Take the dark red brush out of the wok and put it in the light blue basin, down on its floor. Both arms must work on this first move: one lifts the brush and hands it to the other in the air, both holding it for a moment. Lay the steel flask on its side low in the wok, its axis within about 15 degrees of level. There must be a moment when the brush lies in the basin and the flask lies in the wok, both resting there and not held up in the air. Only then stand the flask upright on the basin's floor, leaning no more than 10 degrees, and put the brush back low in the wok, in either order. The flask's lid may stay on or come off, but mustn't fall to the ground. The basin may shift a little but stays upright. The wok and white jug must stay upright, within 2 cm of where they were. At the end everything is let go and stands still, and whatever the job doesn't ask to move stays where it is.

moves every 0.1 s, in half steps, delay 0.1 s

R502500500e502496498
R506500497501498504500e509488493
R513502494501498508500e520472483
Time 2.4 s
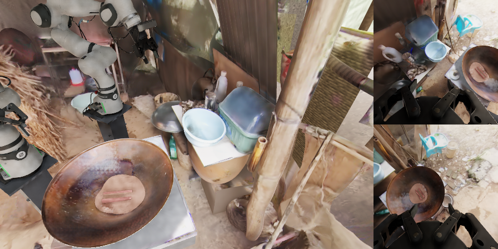C538 R369602356540589477451500413089e245551441 L455597505544586475451500413089e313552562

R525502492504496512500e536452471
R538502486505494518500e556432455
R552502482505490523500e578412440
R568508480506488527500e600400425
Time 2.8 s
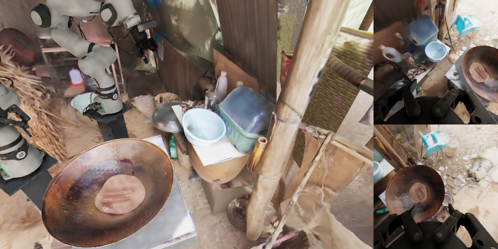C538 R371604356538590478452499412089e248547439 L455597505544586475451500413089e313552562

R580516478507486533500e623392414
R592528479507484537500e646392406
R604538479508482541500e667396399
R615552481508480543500e689408396
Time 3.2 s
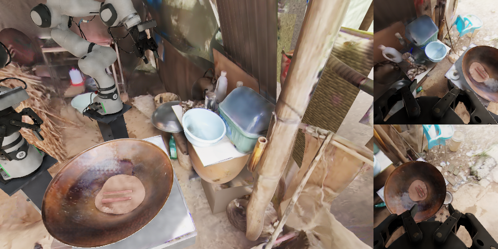C538 R380606355528594483457496410089e260536430 L455597505544586475451500413089e313552562

R625568484509478545500e707424393
R632584489509476547500e721442395
R637602496509476547500e732466400
R638618506509474547500e739490407
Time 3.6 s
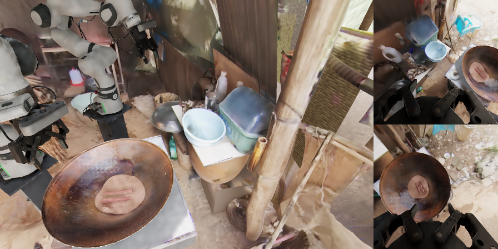C538 R396617356512599489467493406089e284526417 L455597505544586475451500413089e313552562

R636634515509474547500e740514415
R629646524509474545500e735538424
R620656531510474543500e727560433
R608664537510474541500e714580445
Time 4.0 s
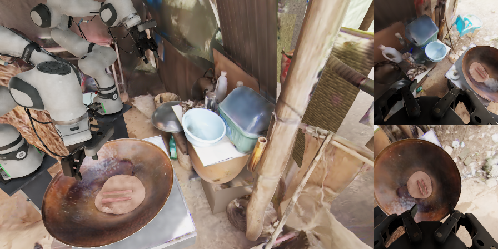C538 R413637361492600494480492402089e314526406 L455597505544586475451500413089e313552562

R595666543510474539500e700596457
R581666545507476537500e684606469
R567660547507478535500e665612478
R553650547507480531500e643614485
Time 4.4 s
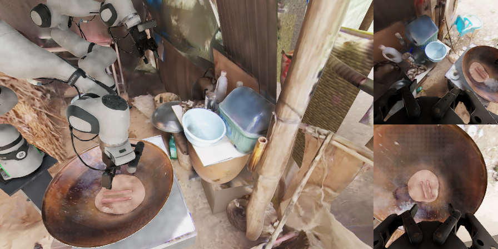C538 R425663370475597497492495400089e341537401 L455597505544586475451500413089e313552562

R542638542506480527500e622610490
R532620538506482525500e600602496
R525598531505486521500e581590498
R519572521502488516500e561574499
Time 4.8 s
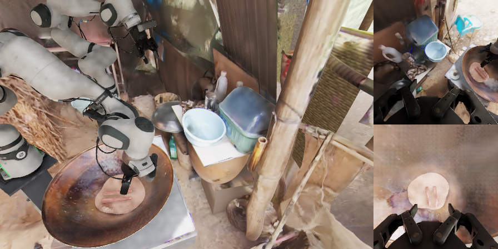C538 R429685379463593499501499400089e358550399 L455597505544586475451500413089e313552562

R518544510502490512500e540552500
R514518500501492508500e524532499
R513500494501494506500
R511492492
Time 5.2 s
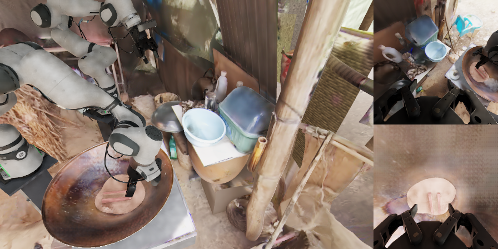C538 R430693382459591499504500400089e364558399 L455597505544586475451500413089e313552562

R509490493
R507492493
R505494493
R505498495
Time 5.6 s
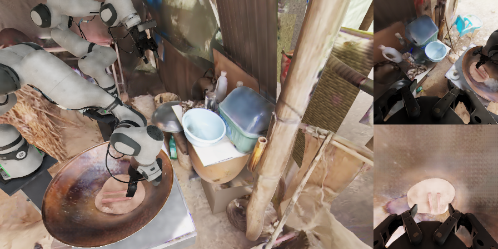C538 R430692381458591499505500400089e364558399 L455597505544586475451500413089e313552562

R504500497
hold
hold
hold
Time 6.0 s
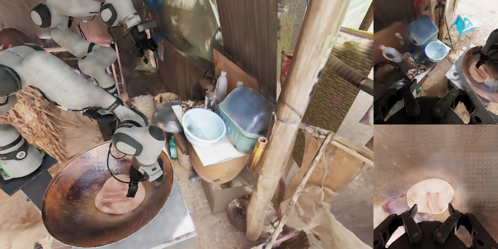C538 R431692381457590498506500400089e365559399 L455597505544586475451500413089e313552562

hold
hold
hold
R490520501500498500482
R480540501500496500482
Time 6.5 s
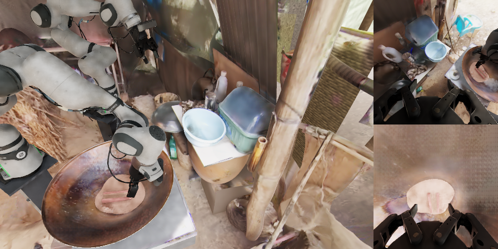C538 R431692381457590498506500400088e365560399 L455597505544586475451500413089e313552562

R474558502500496500485
R474564502500498498495
R478560501
R484542500
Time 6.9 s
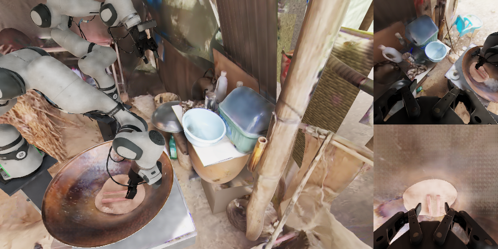C538 R428699381456590497507501400071e366562399 L455597505544586475451500413089e313552562

R488532498
R492526497
R491524495499500494500
R489526495
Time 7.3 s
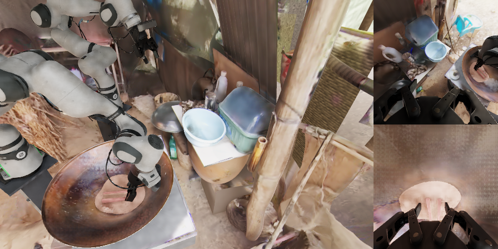C538 R427704381456590497508501400072e368564399 L455597505544586475451500413089e313552562

R489526495
R489526495
R489526494
R491520493
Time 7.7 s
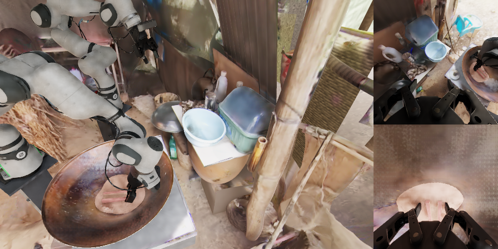C538 R426707382456590497509501400072e368565399 L455597505544586475451500413089e313552562

R493514493
R495508493
R495506493
R493504495
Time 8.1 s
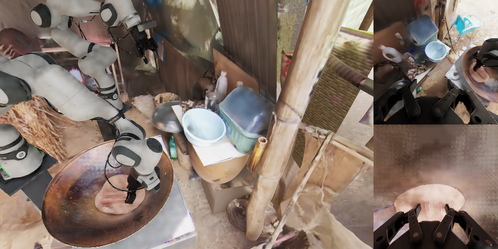C538 R426708381456590497509501400072e369566398 L455597505544586475451500413089e313552562

R493500497
R496496501
R498492500
R498490502
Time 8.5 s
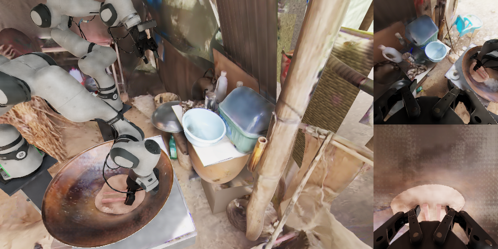C538 R425710381458591497508501400072e368565398 L455597505544586475451500413089e313552562

R498490502
R498494502
hold
hold
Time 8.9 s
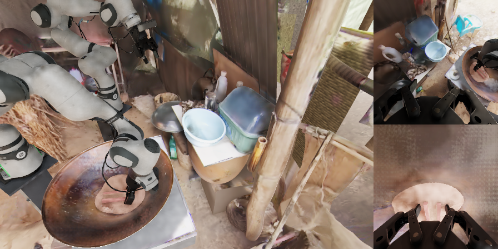C538 R425709381458591497508501400072e368565398 L455597505544586475451500413089e313552562

hold
hold
R502502502498500500460
R502500502498500500460
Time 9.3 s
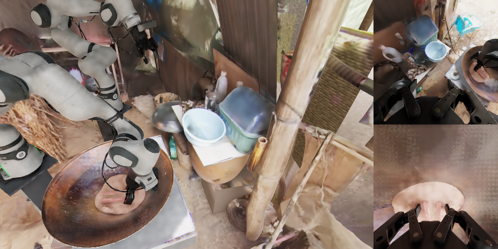C538 R425708381458591497508501400070e368564398 L455597505544586475451500413089e313552562

R502500502498500500460
R502500502500500500460
R502500502500500500460
R502500502500500500460
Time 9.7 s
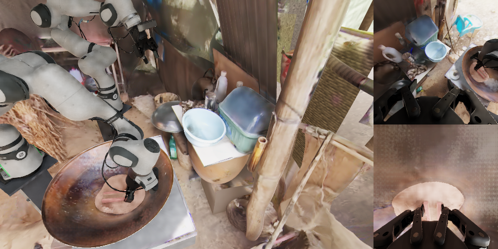C538 R425708381458591497508500400047e368564398 L455597505544586475451500413089e313552562

R502500500500500500460
R502500500500500500460
R502474500 L499512476502504502500
R502446500 L499524450503508504500
R505420503500508500490 L497534426505514505500
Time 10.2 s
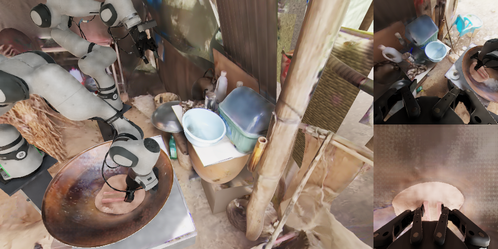C538 R425708381458591497508500400047e367564398 L455598504544587476451501413089e314551562

R503400506500514502490 L497542409505516505500
R502392512501526504490 L498544403505516507500
R503392518503536504490 L498544403503514508500
R505396521505544503490 L498542403503514508500
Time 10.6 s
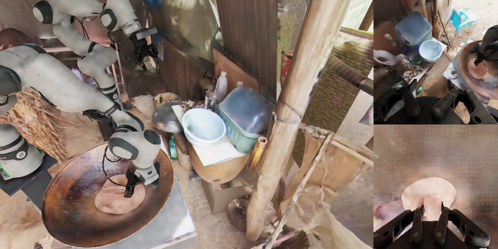C538 R428696381459591497501498400047e364558399 L454603493540588476444503417089e320546562

R509400521507548503490 L498538405503514508500
R517404520506548501490 L498534403503514510500
R523406519506550501490 L500532403503514510500
R532410524506550501490 L502532401503514510500
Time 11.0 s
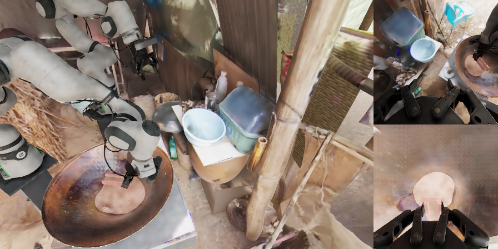C538 R430682384460591506479497402047e360553400 L453611482535590476437503422089e329538560

R538412527508552503490 L502532401503514508500
R547418532508552503490 L502534399503514510483
R554424535508552503490 L502534399503514510483
R558430538508550501490 L502534399503512510484
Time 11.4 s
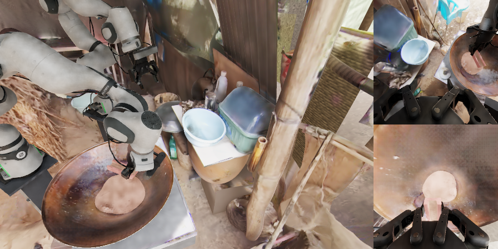C538 R435671387463592516455498411047e358550400 L453616470531592476431504427082e339532555

R562434539508550501490 L502534399503512510495
R565438541508550501490 L501534397503512510500
R569440543507548503490 L501534397503514508500
R571446546507548503490 L501536397503514508500
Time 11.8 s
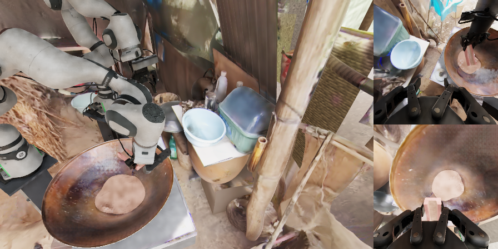C538 R444662393470592525434499424047e358550400 L452622457526594477426504433072e350527548

R576452550507546503490 L501536397503514510500
R580458551508546503490 L502536399503514510500
R582462551508544503490 L502536399503514510500
R562476536508530503490 L504536398503514508500
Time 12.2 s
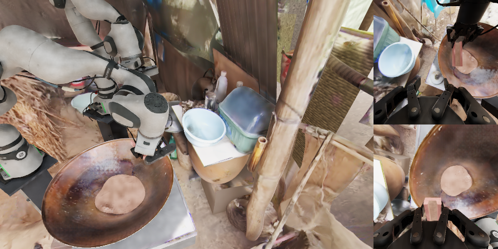C538 R453654399477592531418500442047e358551400 L452628445521595478421503439072e360524540

R542488522507518503490 L504538398505514507500
R524498511507508503490 L505526422503510506500
R515500506508504503490 L506522428505510503500
R513500506508502503490 L507520436505510503500
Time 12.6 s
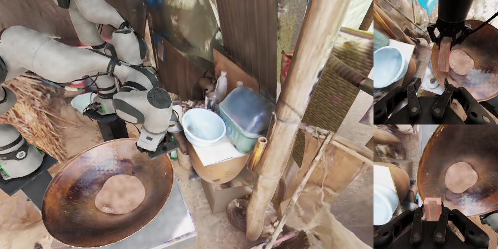C538 R458652402480592533413499450047e360552401 L451634433515596478417501444072e370524531

R513498506508502503490 L505516439504510501500
R512498502506502501490 L503510453502506502500
R510498499 L502510459502506502500
R508496499 L503508463
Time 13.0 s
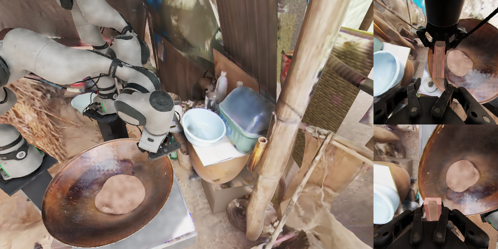C538 R459652403480591536413500451047e361554401 L451637426513597479415500447072e376525526

R502496500 L503506465502504502500
L501504467
L502504469504504501500
L500504472
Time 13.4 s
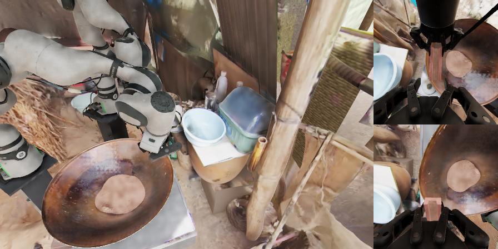C538 R460652403480591537413500452047e362555400 L451639422512597479414499449072e379525523

L500504474
L499504476504504501500
L499500482
L500498488
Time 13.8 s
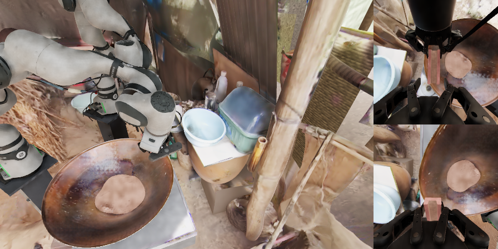C538 R460652403480591537413500452047e362555400 L451640420511597479413499451072e381526521

L499496492
L499494496
L497494496
L497494496
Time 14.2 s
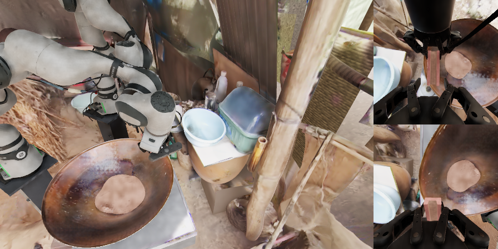C538 R460652403480591537413500452047e362555400 L452640419511597479413500451072e382526520

L498496498
hold
hold
hold
